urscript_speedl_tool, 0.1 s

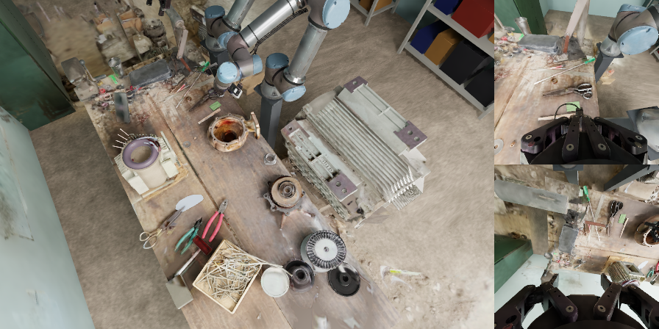R -410 870 1213, -40 85 -33, 67 3 -74, 87. L -136 1150 994, -21 88 43, 83 -7 55, 2. Camera 1314, 1 89 45, 100 -1 0

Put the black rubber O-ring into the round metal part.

speedl(in_tool([0.000, 0.000, 0.000, 0.00, 0.00, 0.00]), a=5) # right
rq_move(0) # right
speedl(in_tool([-0.045, -0.010, -0.038, -0.11, -0.06, 0.13]), a=5) # left
rq_move(254) # left
